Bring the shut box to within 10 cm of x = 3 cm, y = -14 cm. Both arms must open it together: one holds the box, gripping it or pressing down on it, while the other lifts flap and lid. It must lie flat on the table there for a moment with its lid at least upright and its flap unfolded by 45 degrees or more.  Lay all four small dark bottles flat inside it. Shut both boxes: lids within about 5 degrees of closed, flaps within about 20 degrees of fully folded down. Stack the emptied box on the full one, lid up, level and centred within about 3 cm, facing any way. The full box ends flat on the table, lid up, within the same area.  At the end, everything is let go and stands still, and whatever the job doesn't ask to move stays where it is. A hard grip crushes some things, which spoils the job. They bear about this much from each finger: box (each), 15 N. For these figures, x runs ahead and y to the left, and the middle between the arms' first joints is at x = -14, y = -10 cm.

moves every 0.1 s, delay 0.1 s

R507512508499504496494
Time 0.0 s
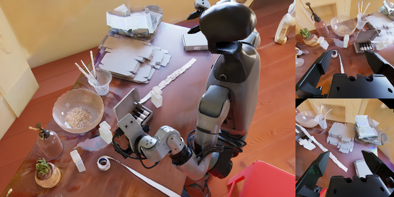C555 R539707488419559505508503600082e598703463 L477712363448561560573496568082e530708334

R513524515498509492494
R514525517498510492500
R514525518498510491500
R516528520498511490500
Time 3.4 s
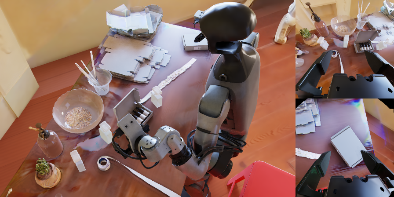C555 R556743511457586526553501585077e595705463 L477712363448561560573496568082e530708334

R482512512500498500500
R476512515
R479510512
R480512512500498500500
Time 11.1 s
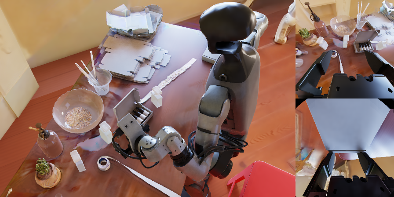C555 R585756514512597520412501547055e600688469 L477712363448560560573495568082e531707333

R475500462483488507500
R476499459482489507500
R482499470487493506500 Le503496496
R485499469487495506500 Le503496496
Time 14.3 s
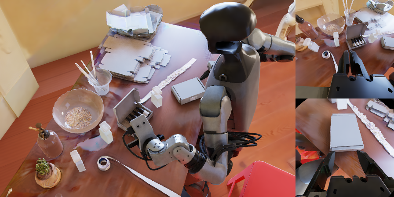C555 R556755446427564477469500595055e621695438 L487716367460559570586497552004e544706329

R490498482497509506500 L516507506500509500500
R489498481497509506500 L520510508500512501500
R488498482498510507500 L525513510501514501500
R492498485498506504500 L529514512501516501500
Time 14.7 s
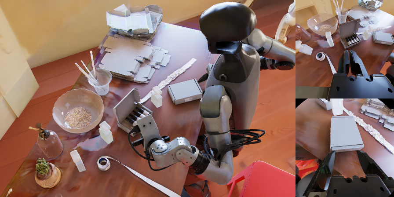C555 R553755443420559486483500598055e621697432 L493719370468558575591497541004e549706329

R496498488498502502500 L529514513500517502500e521493499
R501497491491501501478 L530513513500517502500e519490497
R503495492484503501478 L530513514501518501500
R504494495479505501487 L528512514503517501500
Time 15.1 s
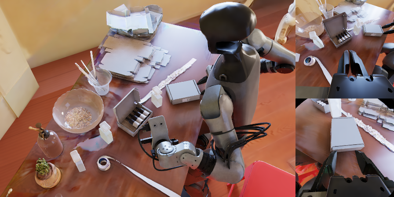C555 R552755441418557488488503599041e621698430 L503724373483558579597498523004e556704329

R502493498481505501500 L526512511502515501500
R501494497484504501500 L521510508501511500500e510489496
R499495497487503501500 L518508507500509500500e507486494
R499496497488503501500 L516507506501508500500
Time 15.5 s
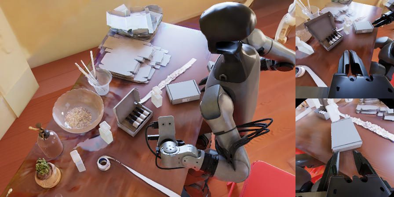C555 R553754442417554482493521597034e621698431 L511728376495558582600500506004e559703330

R498496497490503501500 L513504507503506500500
R499496496491502501500 L512504505502505500500
R499496496493501501500 L511504504500504499500e502490495
R499496496493501501500 L510504503500503499500e501489494
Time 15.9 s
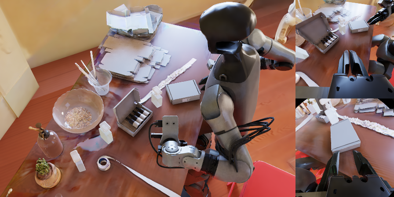C555 R553753443417552480496531595034e620698433 L514729378501557582600501499004e560701328

R499497495494501501500 L508503503501503499500
R498496496490502501500 L504500504503501499500
R498495498486503501500 L503500502
R498494499486503501500 L502499502
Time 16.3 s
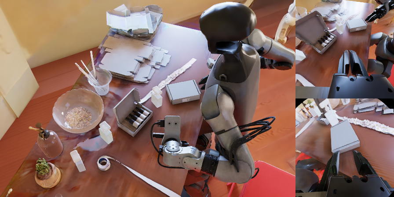C555 R553753443416550477497537593034e620698433 L516730378503557582600501495004e560699327

R499496497490502501500 L502499502e500493497
R499497495495501501500 L503499502e500493497
R499498494 L503499501
R499497494
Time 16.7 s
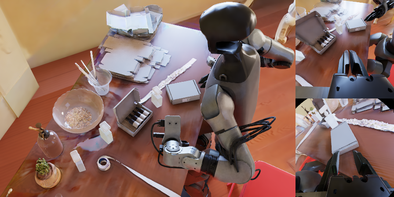C555 R553752444416547475499545589034e620698435 L517730379504557582600500495004e560697326

R499497495
R499498495
R499499496
R500499497
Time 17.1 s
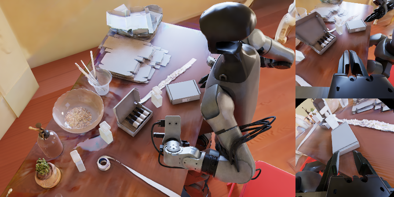C555 R552752444415547475499546589034e620698435 L517730379504556583600500496004e560697327

R500499498
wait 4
L499501501e499501500
L499501505501500500500e498502500
L498501510503500500500e495504500
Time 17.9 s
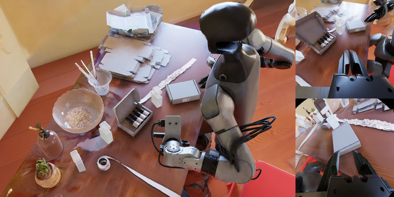C555 R552751443415546475499547588034e620698434 L517730379504556583600500495004e560697326

L498502516505501500500e493506501
L498502522507501500500e490509501
L499503526508501500500e488510502
L500503530509501500500e487511503
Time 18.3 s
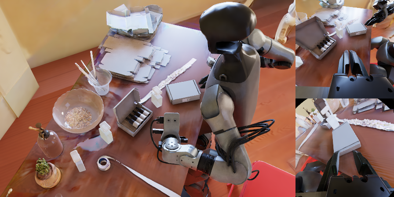C555 R552751443415546475499547588034e620698434 L516731385504551586600501495004e557700327

L501502534510502499500e484512503
L503502537510503499500e482513504
L507502538509503498500e481512505
L511502539509503498500e480511505
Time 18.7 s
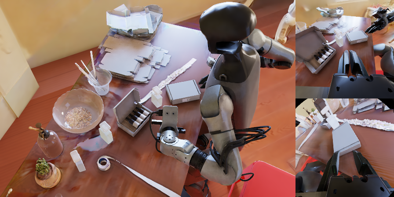C555 R552751443415546475499547588034e620698434 L516731397506540591600502493004e551703328

L514503539508504498500e479510506
L516503538507504498500e478510507
L519504536505504497500e478509508
L523505532504505497500e478508508
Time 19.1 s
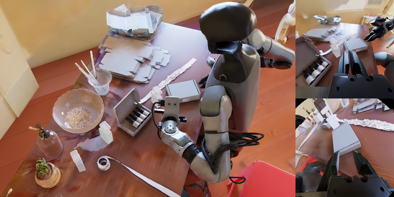C555 R552751443415546475499547588034e620698434 L520731410510530595599500489004e544707330

L525507529503505497500e477506508
L526509525501505498500e478505508
L527509521500505498500e478503508
L527511516498504499500e479502508
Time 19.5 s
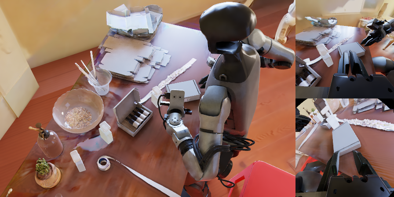C555 R552751443415546475499547588034e620698434 L527733420515527595599497485004e536709333

L526512512497504500500e480500508
L525513508496504500500e481500508
L523514504496504501500e482499507
L521515500495503502500e484497506
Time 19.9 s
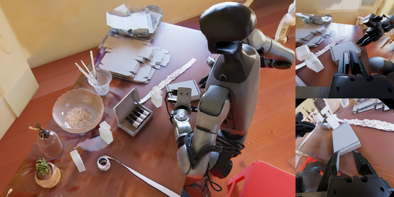C555 R552751443415546475499547588034e620698434 L534737424519531593598496481004e529709335

L519514498495502502500e485497506
L516513496495502503500e487497505
L513512495496502503500e488497505
L511510494496502503500e490497504
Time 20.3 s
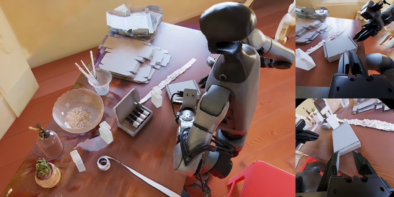C555 R552751443415546475499547588034e620698434 L540743423519537591598497481004e524708337

L508508495497502503500e492497503
L506506496498502502500e494498503
L504503498499502502500e496499502
L502501500e497499502
